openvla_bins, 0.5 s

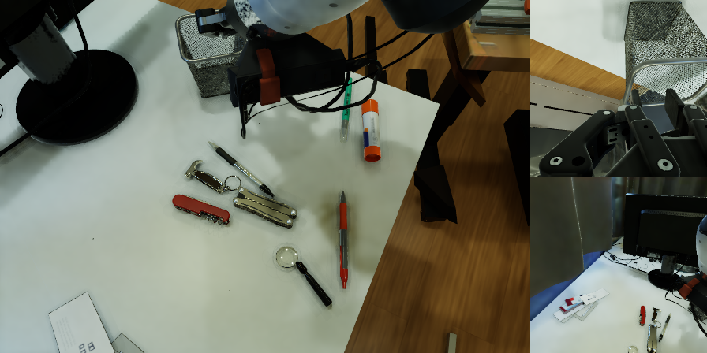R -43 -214 568, -30 -17 94, -94 22 -26, 30. Camera 544, 0 -46 -89

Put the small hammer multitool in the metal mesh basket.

118 182 122 135 112 87 87
